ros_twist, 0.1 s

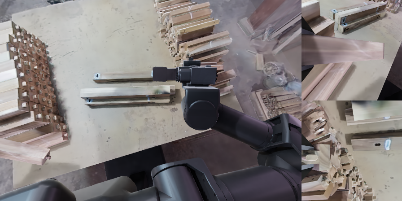R 361 -429 224, 47 -31 -83, 82 -21 54, 22. L 274 383 220, 16 -66 -73, -52 58 -63, 45. Camera 149 -201 725, 24 -8 -97, -27 -96 1

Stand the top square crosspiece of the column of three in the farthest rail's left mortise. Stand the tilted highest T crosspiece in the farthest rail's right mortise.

right_twist: {linear: {x: -0.002, y: 0.033, z: 0.034}, angular: {x: 0.18, y: 0.06, z: -0.02}}
right_gripper: {position: 0.000}
left_twist: {linear: {x: 0.027, y: -0.043, z: 0.024}, angular: {x: 0.00, y: -0.08, z: -0.14}}
left_gripper: {position: 0.000}
